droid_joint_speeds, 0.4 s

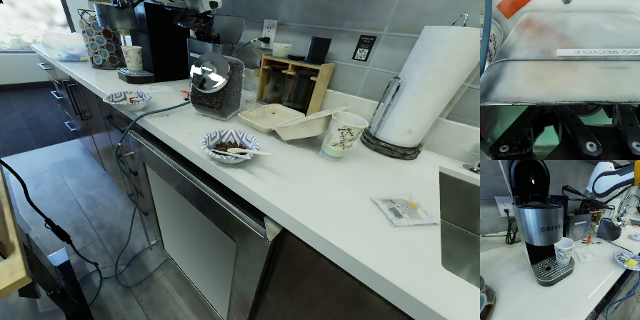R joints 4 49 4 -57 -7 129 11, 866 88 161, 39 1 -92, 4 100 3, 50. Camera 207 -673 282, 64 52 -56, 67 -73 10

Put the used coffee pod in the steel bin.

[0.01, 0.00, -0.02, -0.01, 0.03, 0.01, -0.01, 0.89]
